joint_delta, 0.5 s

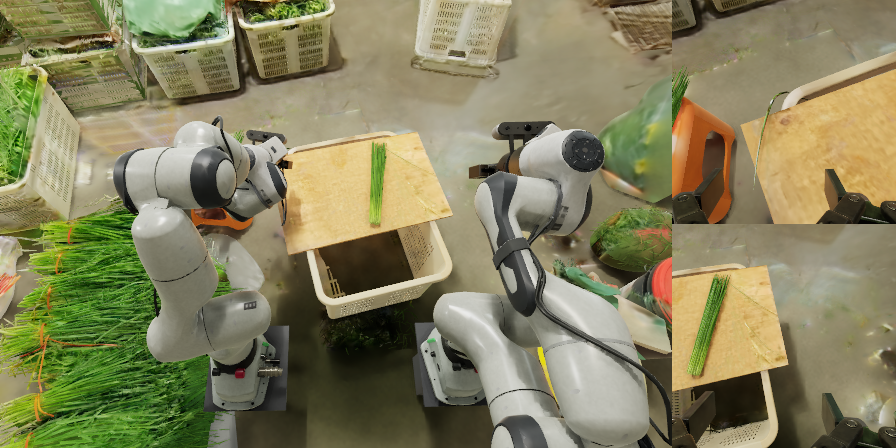R joints -6 -64 -5 -162 -2 126 -9, 350 -360 407, 48 -2 -88, 0 -100 3, 88. L joints 16 26 -28 -138 -30 199 36, 618 236 105, 57 -11 -82, -18 -98 0, 84. Camera -197 45 1205, 46 -1 -89, -2 -100 0

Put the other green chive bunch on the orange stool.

L097494783572329406482501
